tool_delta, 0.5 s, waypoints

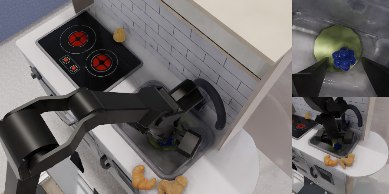R 53 766 276, 17 98 11, 84 -8 -54, 63. Camera 795, 0 89 46, 100 0 0

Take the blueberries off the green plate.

R499501504500500500469
